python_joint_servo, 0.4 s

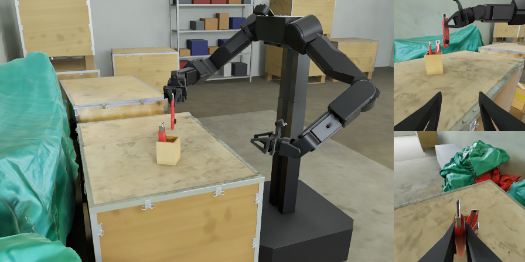R joints -51 11 58 -65 -45 24 21, 666 103 233, 38 85 -36, 92 -40 2, 13. L joints -21 -51 -21 83 23 -26 51, 375 303 109, 71 -70 8, -70 -71 0, 49. Torso joints 51. Base. Camera 1047 1470 628, -32 -88 -34, -94 34 0
right.servo_j([-0.882, 0.197, 1.020, -1.139, -0.793, 0.412, 0.367])
right.gripper.move(0.013)
left.servo_j([-0.360, -0.896, -0.361, 1.453, 0.403, -0.452, 0.894])
left.gripper.move(0.049)
torso.move(0.051)
base.move(0.000, 0.000, 0.000)

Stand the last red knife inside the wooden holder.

right.servo_j([-0.853, 0.080, 1.003, -1.134, -0.722, 0.188, 0.388])
right.gripper.move(0.000)
left.gripper.move(0.050)
base.move(0.000, 0.000, -0.001)
